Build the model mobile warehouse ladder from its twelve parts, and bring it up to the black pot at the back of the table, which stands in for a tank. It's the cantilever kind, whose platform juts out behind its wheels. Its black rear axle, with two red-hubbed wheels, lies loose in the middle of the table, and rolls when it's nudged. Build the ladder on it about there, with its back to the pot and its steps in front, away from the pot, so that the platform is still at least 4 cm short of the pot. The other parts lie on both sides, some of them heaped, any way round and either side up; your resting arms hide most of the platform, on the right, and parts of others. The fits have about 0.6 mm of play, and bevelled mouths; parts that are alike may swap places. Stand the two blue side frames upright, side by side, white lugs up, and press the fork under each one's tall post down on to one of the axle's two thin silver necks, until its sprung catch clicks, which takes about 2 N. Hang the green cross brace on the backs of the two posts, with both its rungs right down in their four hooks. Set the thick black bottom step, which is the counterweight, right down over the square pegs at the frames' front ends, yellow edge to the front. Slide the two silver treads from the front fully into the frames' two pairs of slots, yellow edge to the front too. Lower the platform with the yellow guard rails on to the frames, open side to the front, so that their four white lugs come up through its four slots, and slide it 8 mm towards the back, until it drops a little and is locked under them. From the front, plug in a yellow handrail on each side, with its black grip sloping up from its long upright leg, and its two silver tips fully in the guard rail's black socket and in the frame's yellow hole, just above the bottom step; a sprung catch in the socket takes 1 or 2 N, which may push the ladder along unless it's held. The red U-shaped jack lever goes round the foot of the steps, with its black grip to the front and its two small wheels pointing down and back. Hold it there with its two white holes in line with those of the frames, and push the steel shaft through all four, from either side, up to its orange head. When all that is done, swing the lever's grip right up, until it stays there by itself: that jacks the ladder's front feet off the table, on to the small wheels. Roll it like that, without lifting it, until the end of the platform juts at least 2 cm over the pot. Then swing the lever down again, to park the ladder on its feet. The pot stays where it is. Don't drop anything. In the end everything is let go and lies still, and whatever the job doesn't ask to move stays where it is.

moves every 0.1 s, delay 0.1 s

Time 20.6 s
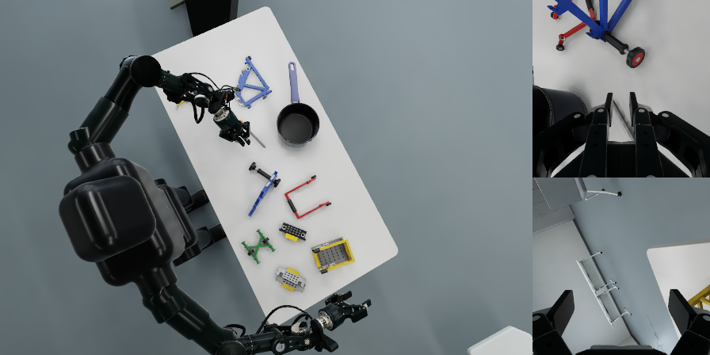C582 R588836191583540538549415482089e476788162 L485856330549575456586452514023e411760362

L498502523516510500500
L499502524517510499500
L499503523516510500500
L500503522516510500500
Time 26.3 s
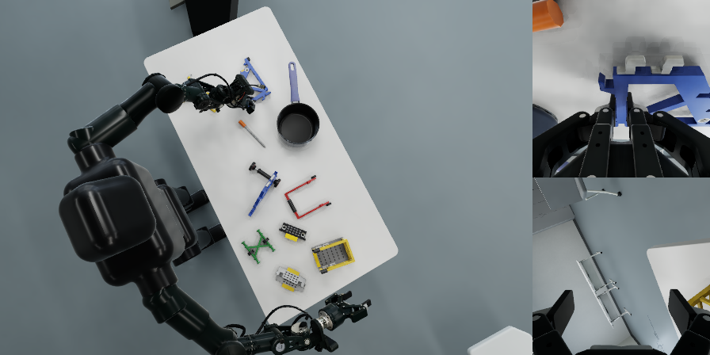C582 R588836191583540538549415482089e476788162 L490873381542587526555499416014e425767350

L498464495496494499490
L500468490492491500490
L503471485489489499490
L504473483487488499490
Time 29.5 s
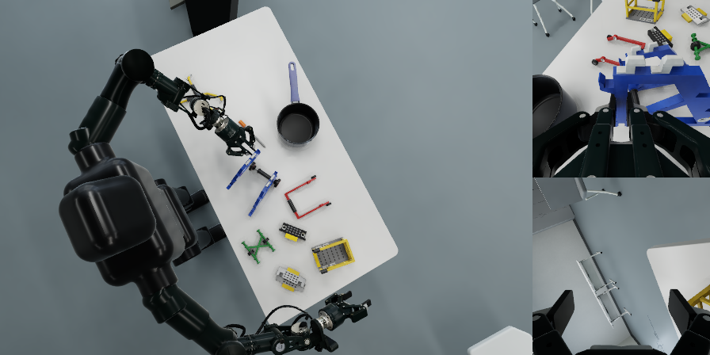C582 R588836191583540538549415482089e476788162 L495838315567557453564488576014e407759364

L499515483489492500490
L499516489493495500490
L499513495496497501490
L500510497
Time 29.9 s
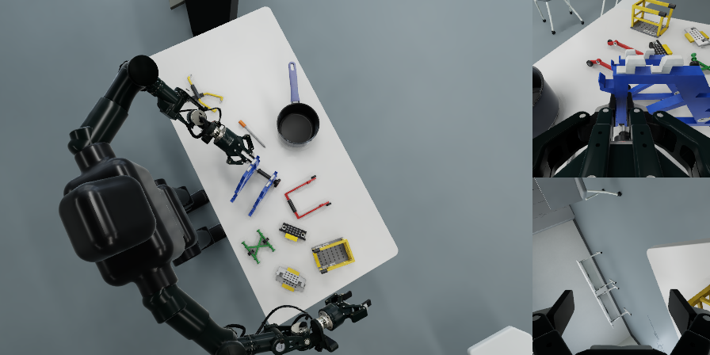C582 R588836191583540538549415482089e476788162 L495843309572551453555498583014e407767363

L500509499
L500509499
L499509499
L499510499
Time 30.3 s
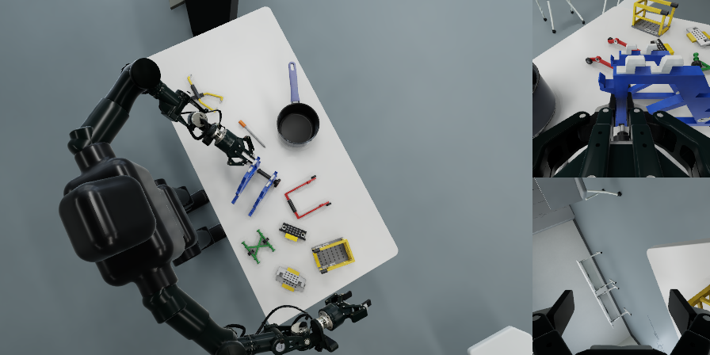C582 R588836191583540538549415482089e476788162 L495846309573550453554499584014e407769362

L498510499
L498508499
L499505499
L499502500
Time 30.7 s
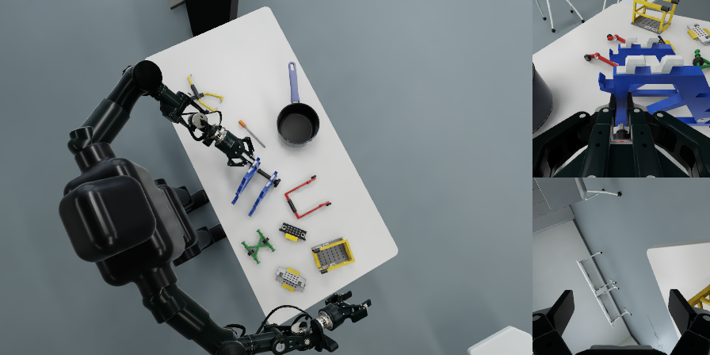C582 R588836191583540538549415482089e476788162 L495849309573550453555500584014e408771362

L499502500
hold
hold
hold
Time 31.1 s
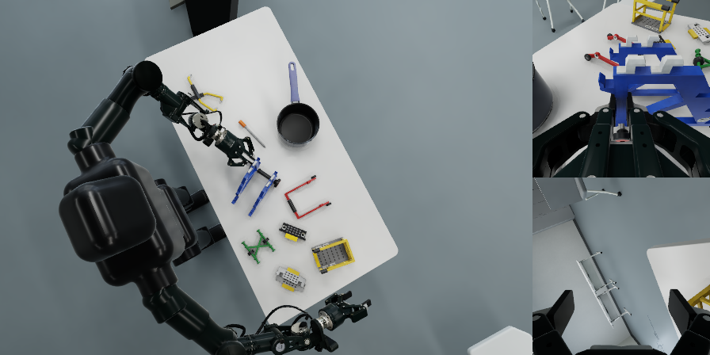C582 R588836191583540538549415482089e476788162 L495849309572551453555500584014e408771362

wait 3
L500503499
L501506499
L500509499
L500510499
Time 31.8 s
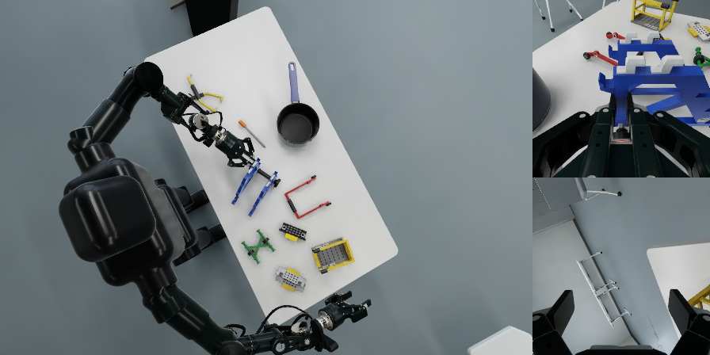C582 R588836191583540538549415482089e476788162 L495851309572551453555500584014e409772361

L500507499
L500505500
L500506500
L500506500
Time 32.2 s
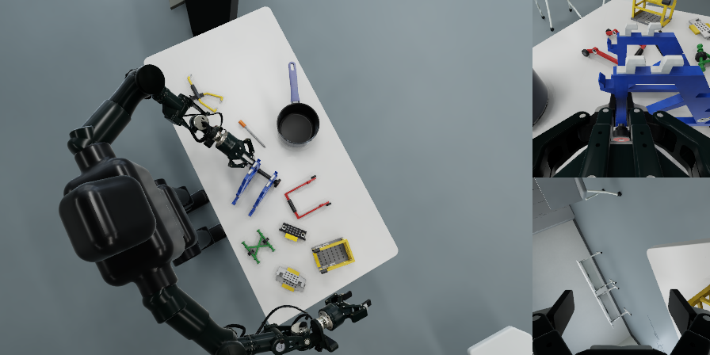C582 R588836191583540538549415482089e476788162 L495853309572551453555500584014e409774360

L500506500
L499508500
L499507500
L499504500
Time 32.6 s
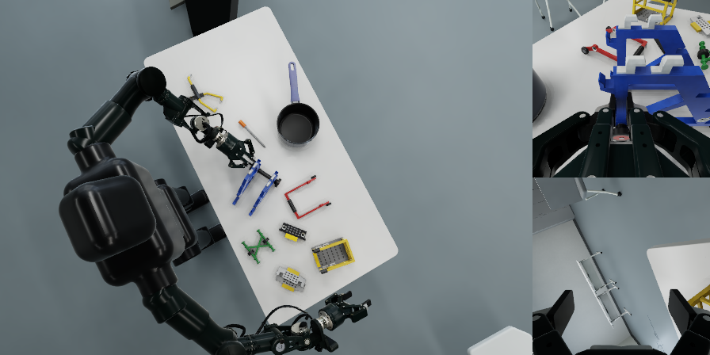C582 R588836191583540538549415482089e476788162 L495856309572550453555500584014e410776359

hold
hold
hold
R486504504503501503460 L500501500500501500514
R472507508506503506460 L500501500500501500511
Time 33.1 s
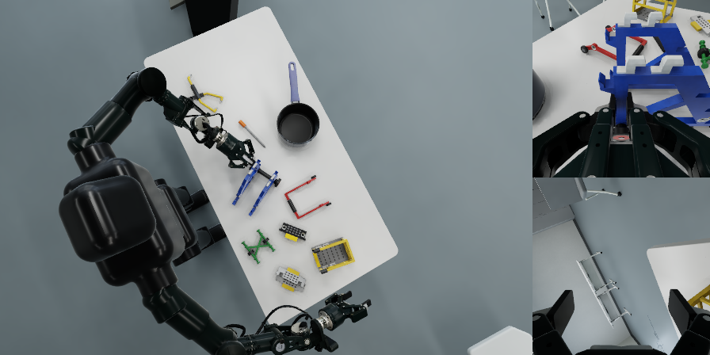C582 R588836191583540538549415482089e476788162 L495856309572550453555500584014e410777359

R469510507504503506460 L499501500500500500508
R469510506504503506465 L496495502
R466510508506503507477 L493490504
R463511508506503507490 L494487508
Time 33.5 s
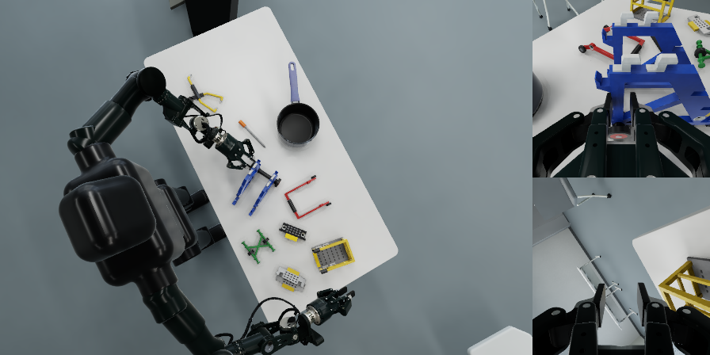C582 R576838195582544538555422471029e468787155 L494856308572550452556500583024e409776360

R476508504503502504500 L497491506
R476508505503502505500 L495490508
R471507507506503506500 L492486509
R464510509506503507500 L491483512501499499500
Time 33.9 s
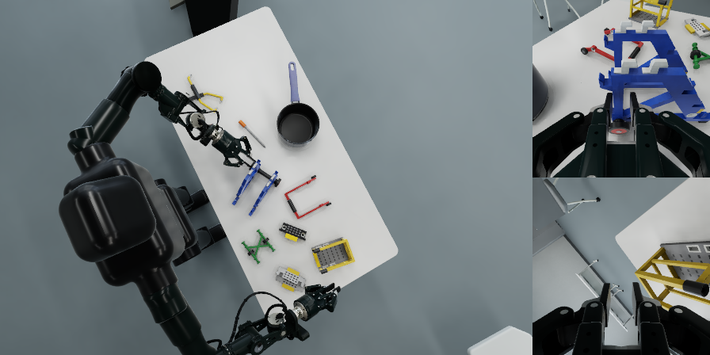C582 R565841198580547538560429463024e461786150 L491851310572550452556500583024e406772362

R476509504503502505500 L495488509
R476508506504502505500 L497490514501497499500
R471507508506504506500 L498488521502496498500
R463510510506503507500 L499487525502495497500
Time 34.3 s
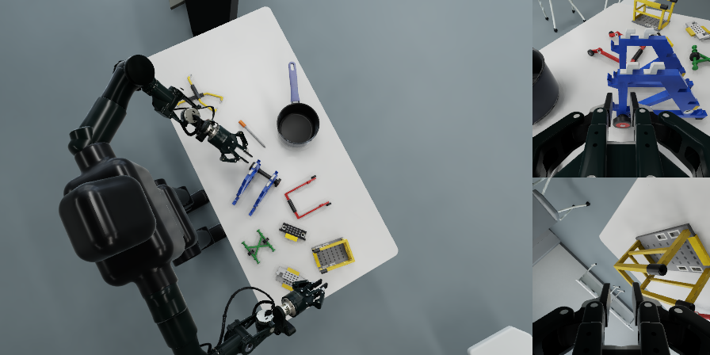C582 R556843201578550538563435456024e456785148 L489847313573550454554499584024e403769365

R475508506504502504500 L500491517501496498500
R476508505504503505500 L502491521502495498500
R470508508506504506500 L504489530503493496500
R464510510507503507500 L506487537504491495500
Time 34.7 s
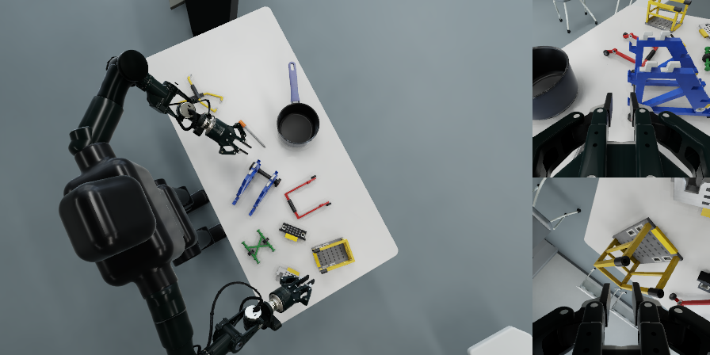C582 R543847205575553538565445448024e449785146 L488843323578549461547495588024e398765367

R475508505504502505500 L504491524502495497500
R476507505504503505500 L503491523502495497500
R470507508506504506500 L505489531503492496500
R464510510507504507500 L505488537503491495500
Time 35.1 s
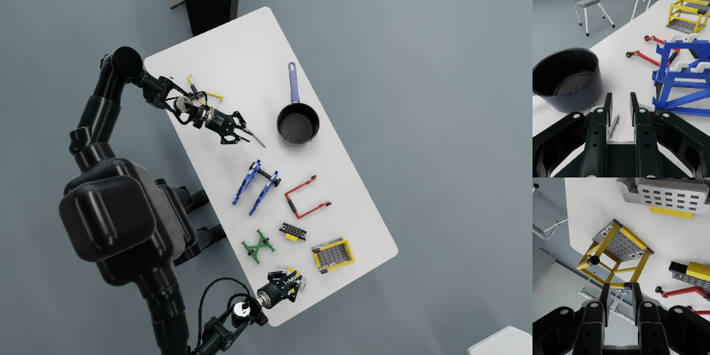C582 R532850208573556540567454441024e443786145 L490840334584547471538489592024e395763368

R476507506504502505500 L503491524502494497500
R475508506504502506500 L503492525502494497500
R470508508506504506500 L505489530503493496500
R464510510507504507500 L505487538504491495500
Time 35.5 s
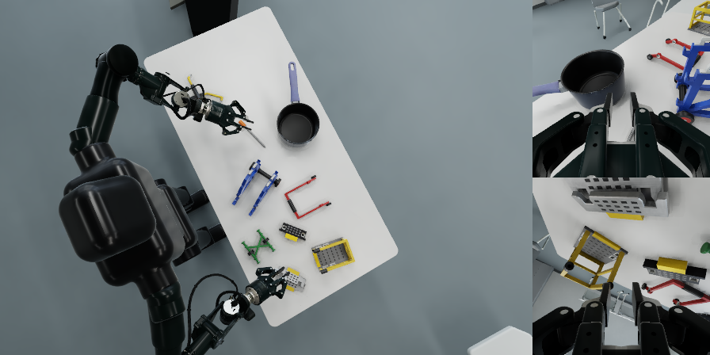C582 R521852211570559541568464435024e437786144 L491836345588543480529484594024e392762369

R475507507504503505500 L503491525502494497500e491502501
R476507506504503505500 L503491525502494497500e492502501
R470508508506503506500 L504490531503492496500
R464510510507504508500 L504488537503491495500
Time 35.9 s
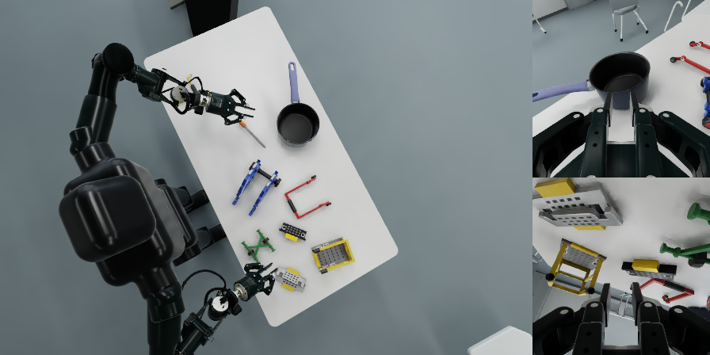C582 R510855214567561542567474430024e430786145 L493833356591540491519479596024e389762369

R476506506505503505500 L503491524502494497500
R476506507505503505500 L503492525502494497500
R472507507505503505500 L504490528502493496500
R472507508505503506500 L503490529503493496500
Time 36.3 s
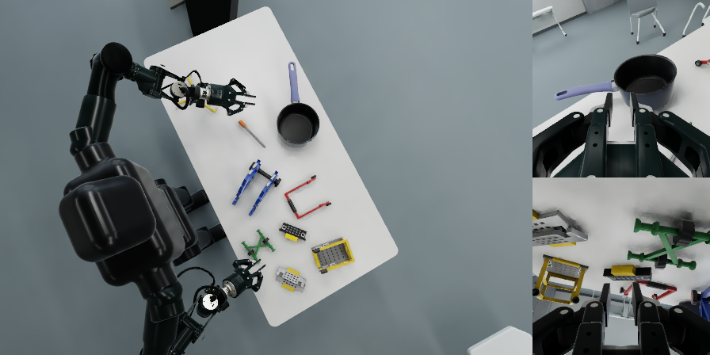C582 R500858217565562544565484426024e424786146 L494830365593536499510476597024e388762369

R478506505504503505500 L502491523502495497500
R488503503503502502500 L502494513501497498500
R489503502502501502500 L502495511501497498500
R488503502502501503500 L502495512501497498500
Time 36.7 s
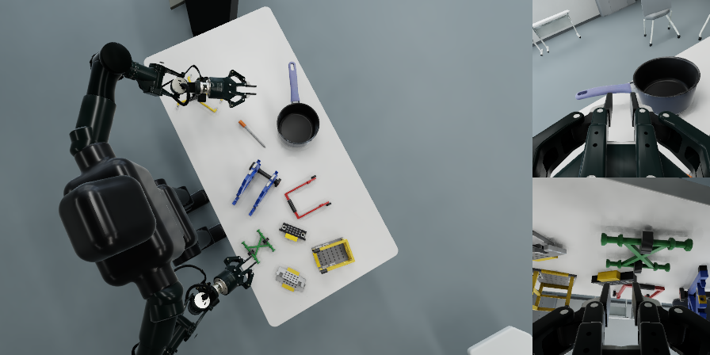C582 R491860219563563546564493423024e419786147 L494827375594532508501473596024e388762369

R488503503502501503500 L502495511501498498500
R491502503 L502495509501498499500
R492502503501501501500 L502496508
R492502502501502502500 L502495508500498498500
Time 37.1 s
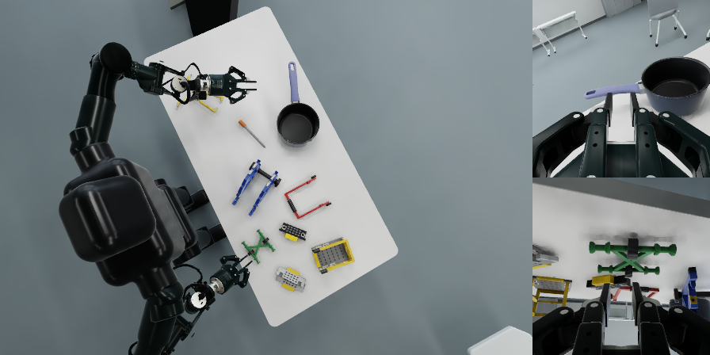C582 R487861220561564546563496422024e417785147 L495826379594531511498471596024e388762369

R492502502502501502500 L502494508501498498500
R492502502 L502496507501498499500
R494502501 L502497505
R497501500 L502497503
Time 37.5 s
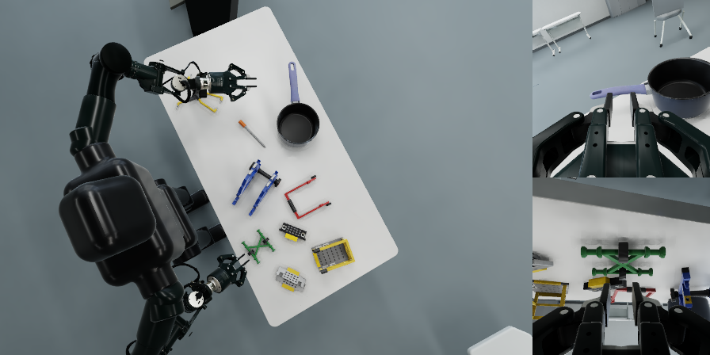C582 R485862221561564547562498422024e416785148 L495826381594530514495470595024e388762369

L502497501
L502497500
L502497500
L502497500
L502498500
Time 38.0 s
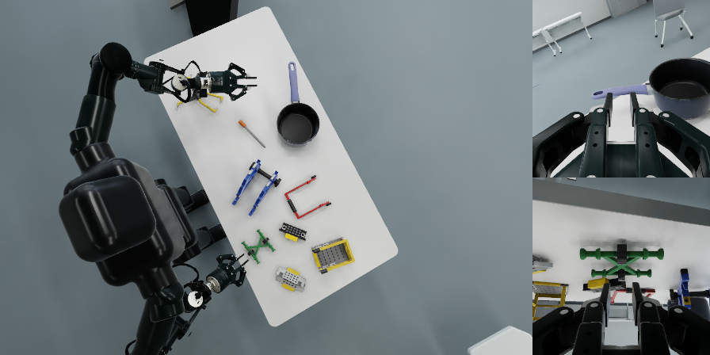C582 R484862221560564547562499422024e415785148 L495825382594530514495470595024e388762369

hold
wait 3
R503510503501501500500
R505518505
R505514505
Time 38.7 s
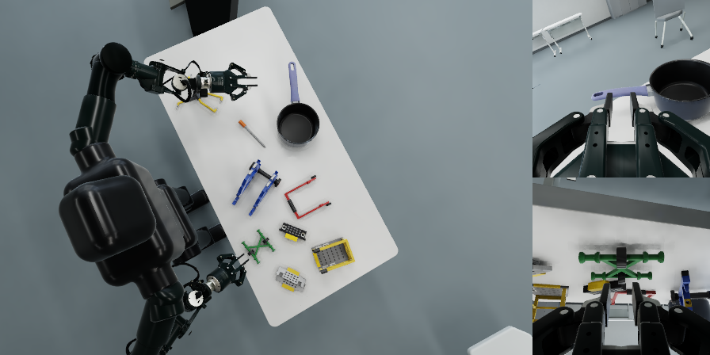C582 R485864222561564547562499421024e415787149 L495825382595529514495470595024e388762369

R505511505
R505513504
R505512503
R503507503
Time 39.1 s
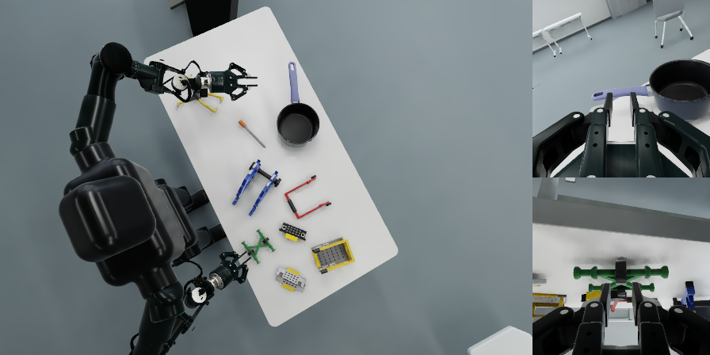C582 R486870223561564547561499421024e417792151 L495825382595529514495470595024e388762369

R502506503
R502506502
R503507502
R502505501
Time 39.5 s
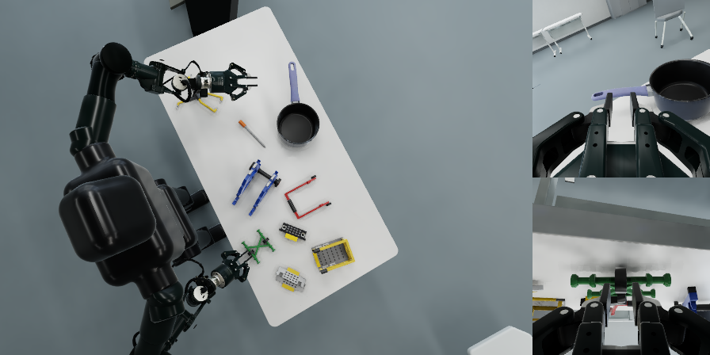C582 R487872224561564547561499421024e417794153 L495825382595529514495470595024e388762369

R502504502
R502506502
R502505502
R501503501500499501476
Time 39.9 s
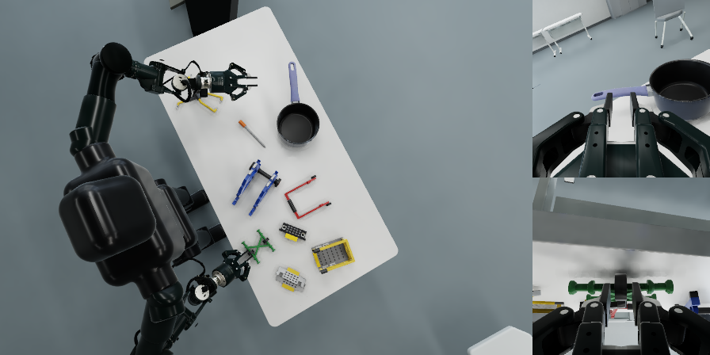C582 R488874225561564547561499421024e418796153 L495825382595529514495470595024e388762369

R500501500500499501476
R501501499500500500488
R501501499500500500489
R500501499499500500489
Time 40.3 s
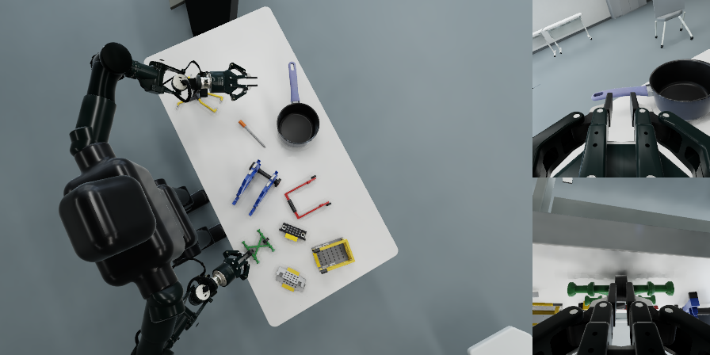C582 R488874225560564547562500421012e418796154 L495825382595529514495470595024e388762369

hold
hold
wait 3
R498490498
R495480496
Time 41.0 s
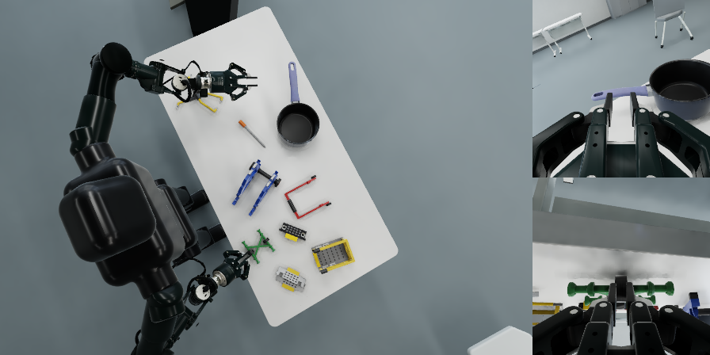C582 R488874225560565547562499421012e418795153 L495825382595529514495470595024e388762369

R493470496501499499490
R491467496
R498467509502495497490
R506467523503490495490
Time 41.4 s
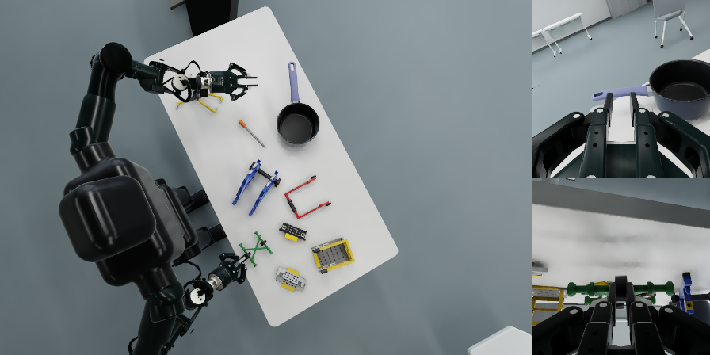C582 R486863223560564548563499422012e417789149 L495825382595529514495470595024e388762369

R514464536504486492490
R518462544505484491490
R515459547506483490490
R512457547505483489490
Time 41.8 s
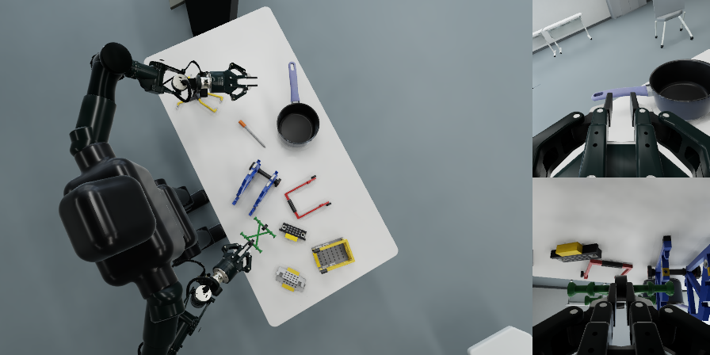C582 R490850237555556562576496435012e425790148 L495825382595529514495470595024e388762369

R508458544504483489490
R505457544504482489490
R503460540502482489490
R503463536500483488490
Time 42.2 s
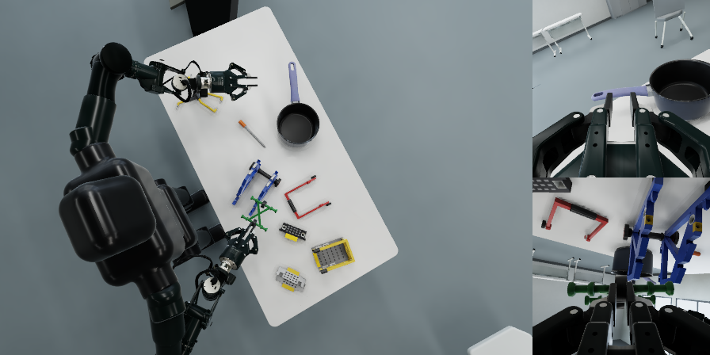C582 R493835254545547576588487455012e437794149 L495825382595529514495470595024e388762369

R504466532498483487490
R504468531497484487490
R504468529497485486490
R502466529497484486490
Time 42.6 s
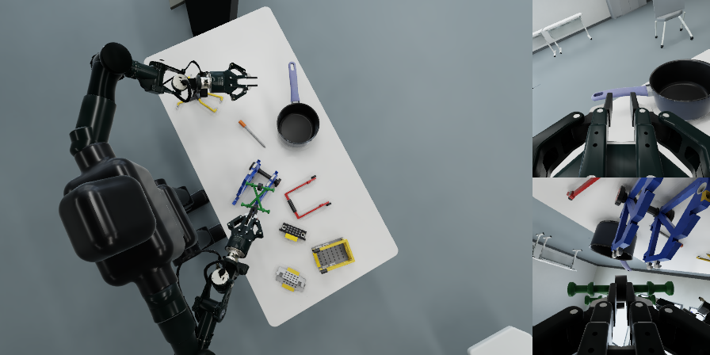C582 R494824266535544583593471477012e453796153 L495825382595529514495470595024e388762369

R500466528497484485490
R498465527497485485490
R495466526497486485490e541485518
R493465526498486484490e540481520
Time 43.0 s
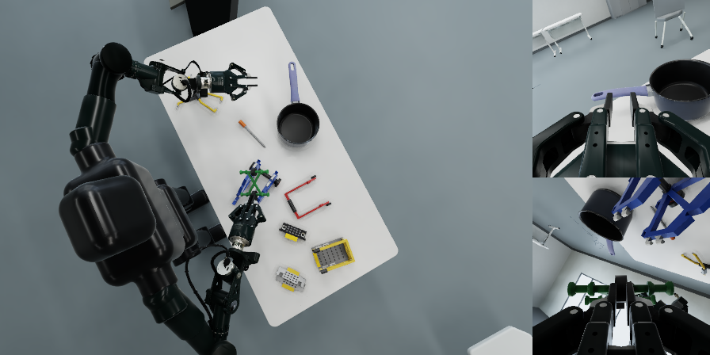C582 R494812277525543587588453498012e468794160 L495825382595529514495470595024e388762369

R488467525498486484490
R486469524498486484490
R481471524498486484490
R480473523499486484490
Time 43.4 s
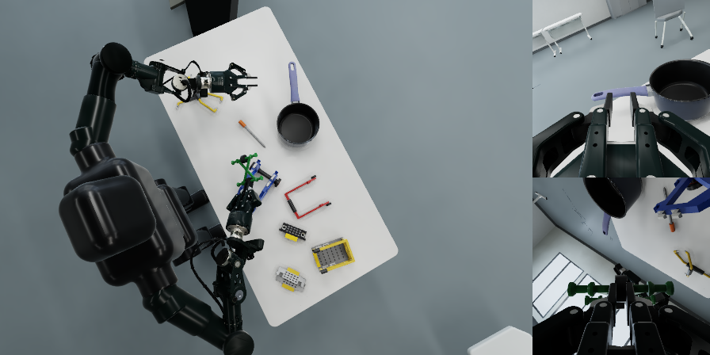C582 R490801286518543589575436516012e482788169 L495825382595529514495470595024e388762369

R476476522499485484490e524477522
R475480520499486484490e523474522
R475483519499486484490
R474486518499486484490
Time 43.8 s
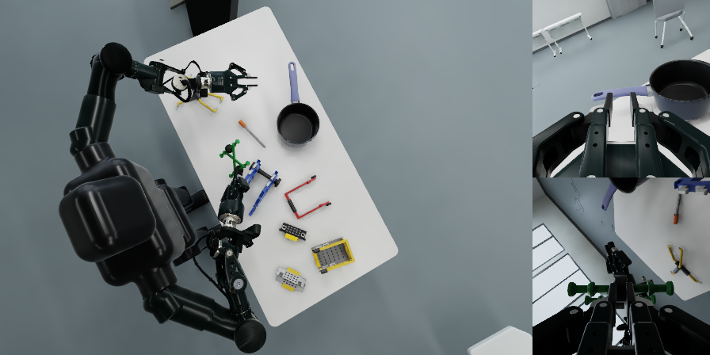C582 R481793294510542590554422531012e491780178 L495825382595529514495470595024e388762369

R479493519498487484490
R485497520498488484490
R492502521496490483490e512471526
R496506521495491483490e511467527
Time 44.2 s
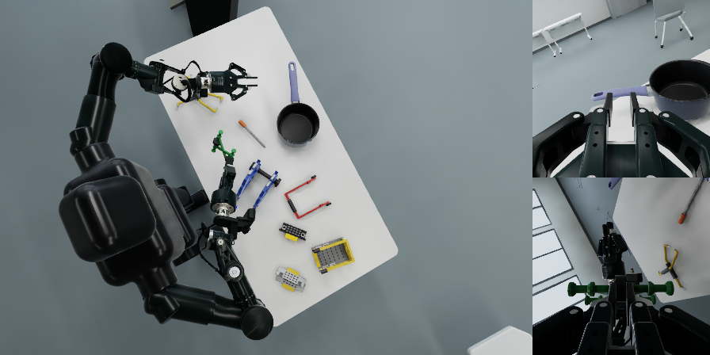C582 R475792302505544590530414541012e496773188 L495825382595529514495470595024e388762369

R500507521496490482490
R500510520495490482490
R502515517494492483490
R502516517494492483490e501476526
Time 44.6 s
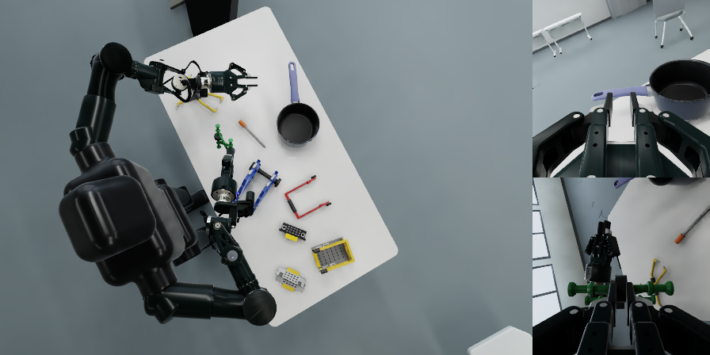C582 R475796310506549587502413549012e499763198 L495825382595529514495470595024e388762369

R504519514493491483490e500474524
R506517514493491482490
R508519511493492483490
R508520509492492483490
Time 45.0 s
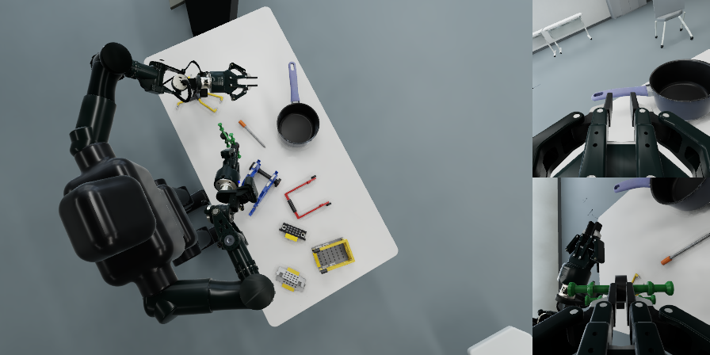C582 R478804316510555583475421556012e499755208 L495825382595529514495470595024e388762369

R511522507492492483490e494480522
R511521507492491484490e493479522
R514520505491492484490
R516520504491492484490
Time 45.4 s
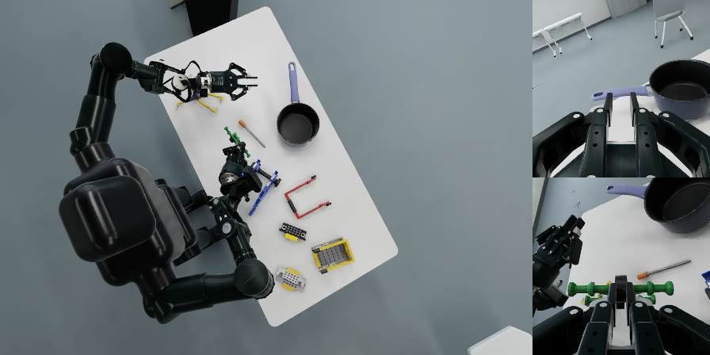C582 R484813318515562577452436560012e497749216 L495825382595529514495470595024e388762369

R518521500490492484490
R519521499490493484490e490486519
R521520498490493484490e489486520
R522518497489492484490
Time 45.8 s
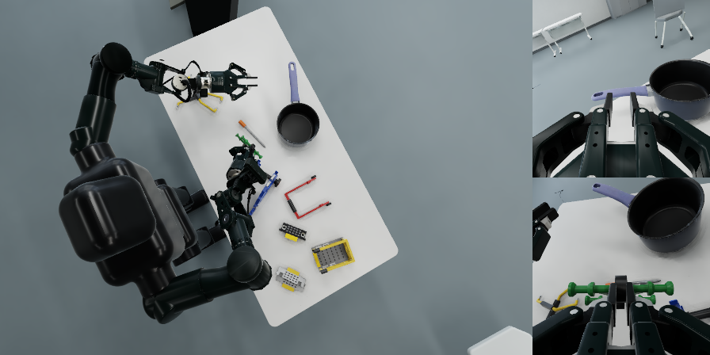C582 R491821319521567571436455562012e494745222 L495825382595529514495470595024e388762369

R524518495488493485490
R525519493488493486490
R525519490488493487490
R522517489489495489490
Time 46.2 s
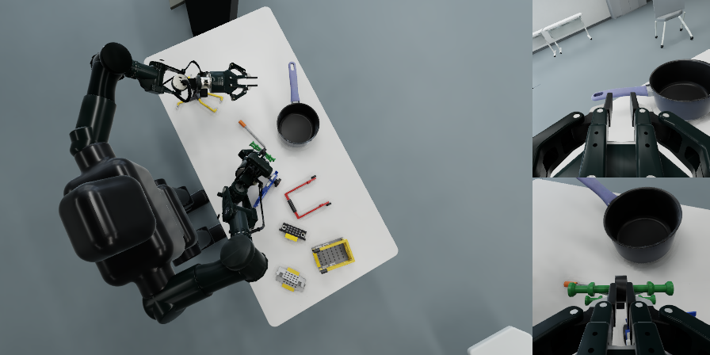C582 R502830316530573562421484558012e491743229 L495825382595529514495470595024e388762369

R514512493492497493490
R508512493495498496490
R505513492495498496490
R503513491496498497490
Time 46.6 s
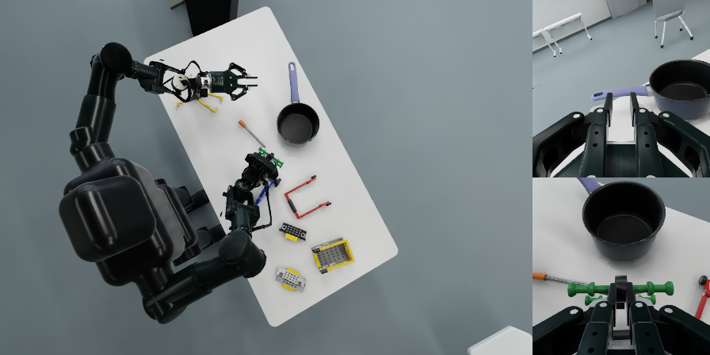C582 R508834314535575556417496556012e490743232 L495825382595529514495470595024e388762369

R500511493498499499490
R497510493
R495509494
R496508494
